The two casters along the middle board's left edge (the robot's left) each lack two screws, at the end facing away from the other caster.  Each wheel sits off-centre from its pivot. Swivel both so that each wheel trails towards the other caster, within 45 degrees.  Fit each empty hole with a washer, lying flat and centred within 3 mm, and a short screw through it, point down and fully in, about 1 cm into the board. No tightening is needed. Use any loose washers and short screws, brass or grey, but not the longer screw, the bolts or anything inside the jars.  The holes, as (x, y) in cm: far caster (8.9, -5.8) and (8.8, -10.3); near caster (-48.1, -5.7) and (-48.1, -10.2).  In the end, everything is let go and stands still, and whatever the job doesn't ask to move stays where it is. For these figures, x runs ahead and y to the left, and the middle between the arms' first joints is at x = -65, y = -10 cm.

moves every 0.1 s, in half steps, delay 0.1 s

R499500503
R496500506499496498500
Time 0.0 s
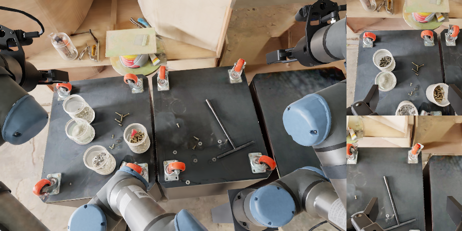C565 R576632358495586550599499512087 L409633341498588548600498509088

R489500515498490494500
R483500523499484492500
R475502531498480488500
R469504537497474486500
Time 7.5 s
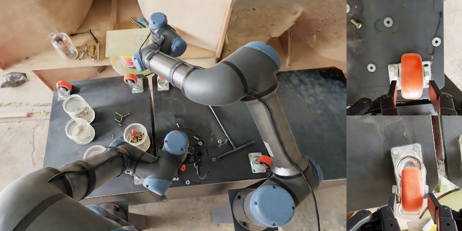C565 R480743434500600500400500506044 L498744305500600500502500400044

R499520498500504500493 L499518503500494500492
R503510497500520500493 L500508504500480500493
R507504497500530500500 L500504506500468500500
R509500496500542500500 L498498511500458500500
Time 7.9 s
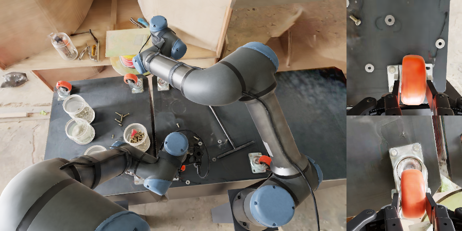C565 R480746434500600499401500513036 L498746305500600500509500400036

R510496498502544499500 L499500513500456500500
R509496496502546499500 L496500512500454500500
R512496498502546499500 L495500510500454500500
R509494496501546502500 L494498513500454500500
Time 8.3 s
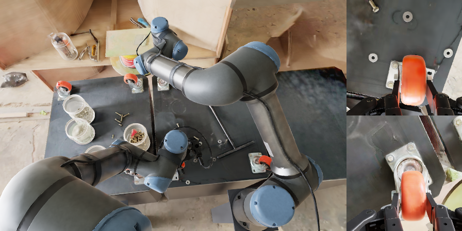C565 R482747433501600500410501543037 L498746307500600500540500408036

R509494496501546502500 L496498512500454500500
R509494495501546502500 L495500510500454500500
R509496495500546500500 L493500509500454500500
R511496494500546500500 L493500509500454500500
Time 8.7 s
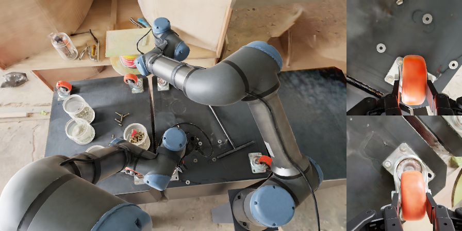C565 R483747432500600500426500568037 L497746309500600500565500424036

R508496493500546500500 L491500510500454500500
R507494491500546500500 L493500509500454500500
R505494492502546499500 L490500508500454500500
R505494492502546499500 L491500505500454500500
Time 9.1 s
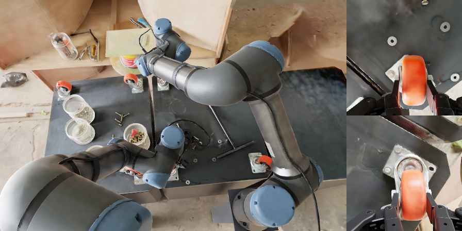C565 R485747431500600499449501586037 L495746311500600500584500446036

R503496492502546499500 L489498506500454500500
R503496490501546502500 L489498506500454500500
R500496489501546502500 L489498504500452500500
R499494487501546502500 L490500502500452500500
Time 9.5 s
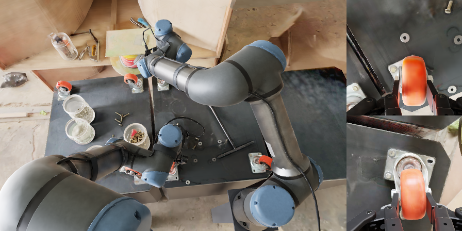C565 R486747429500600500473500596037 L494746311500600500595500470036

R500494489500546500500 L490500502500454500500
R498494490500546500500 L488500502500454500500
R498496490500546500500 L488498502500454500500
R498496488500546500500 L492496501502470499510
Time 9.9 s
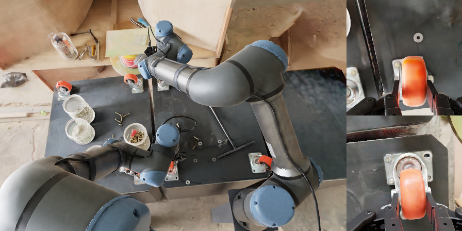C565 R486747427500600499506501600037 L491746312500600499600500503036

R498496488500546500500 L498496501502488499510
R496494489502546499500 L500492500500500500509
R494494489502546499500 L501488502
R494494489503546501500 L501478502
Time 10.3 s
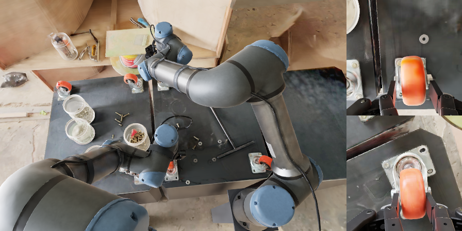C565 R486747425500600500532500595037 L491745311500600500600500508046

R494496489501546502500 L501472502
R492496490501546502500 L501466502
R490496491500546500500 L501466502
R490496491500546500500 L501466502502500499478
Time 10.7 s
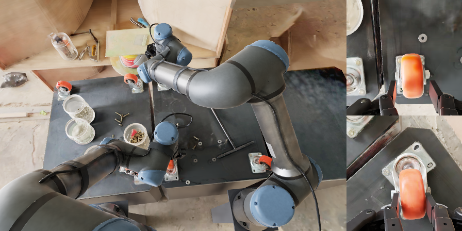C565 R485747423500600500561500579037 L491740311500600499600500508046

R490496491500546500500 L501466502502500499478
R491496493500546500500 L501478502500500500479
R491496493500546500500 L501490502500500500495
R491494493500544500500
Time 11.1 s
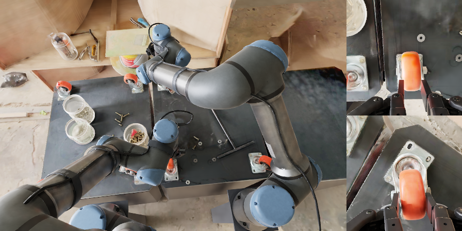C565 R483747422500600500580500560037 L491735311500600500600500508024

R489494493500546500500
R489496493500546500500
R487496494502546499500
R486496497502544499500
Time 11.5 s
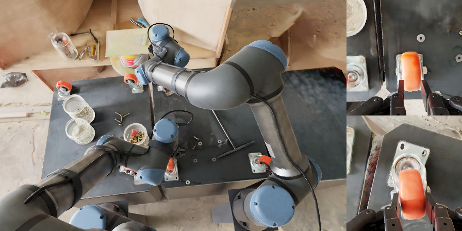C565 R481746421500600499595500531037 L491735312500600500600500508024

R487496499502546499500
R491494499501530502510
R497496499500512500510
R499492498500498500510
